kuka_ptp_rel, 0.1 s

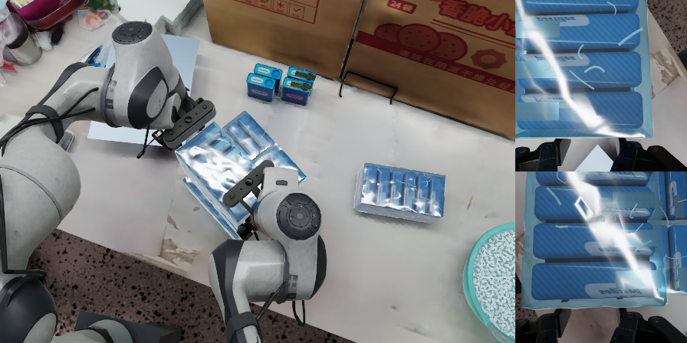R joints -7 -26 42 -147 31 137 -41, 383 -20 256, 17 19 -97, 80 -59 3, 53. L joints 8 6 -17 -115 -10 112 122, 521 174 253, -18 -18 -97, -80 60 4, 53. Camera 199 -55 1237, 27 6 -96, 21 -98 0

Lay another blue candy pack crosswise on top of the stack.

R: PTP_REL {A1 0.12, A2 -0.59, A3 -0.33, A4 -0.57, A5 0.01, A6 -0.51, A7 -0.26}
R: GRIP(52.9)
L: PTP_REL {A1 0.23, A2 0.21, A3 0.24, A4 0.24, A5 0.34, A6 0.23, A7 0.39}
L: GRIP(52.9)
